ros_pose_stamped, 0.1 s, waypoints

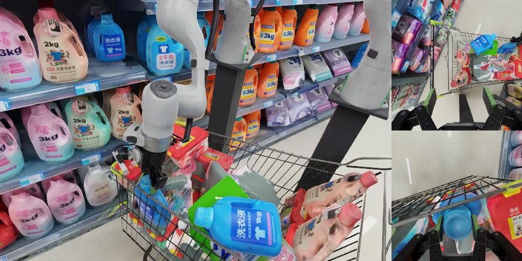R 676 -182 818, 13 -7 -99, -34 -94 2, 53. L 349 342 1405, 48 0 -88, 2 -100 2, 88. Camera 1058 193 1454, -68 -40 -61, -56 83 8
right_pose: {position: {x: 0.6757, y: -0.1823, z: 0.8179}, orientation: {x: 0.982, y: -0.174, z: 0.070, w: 0.022}}
right_gripper: {position: 0.0528}
left_pose: {position: {x: 0.3495, y: 0.3422, z: 1.4047}, orientation: {x: 0.969, y: 0.014, z: 0.247, w: 0.005}}
left_gripper: {position: 0.0875}

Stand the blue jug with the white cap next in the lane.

right_pose: {position: {x: 0.6728, y: -0.1584, z: 0.8347}, orientation: {x: 0.982, y: -0.176, z: 0.072, w: 0.020}}
right_gripper: {position: 0.0124}
left_gripper: {position: 0.0876}
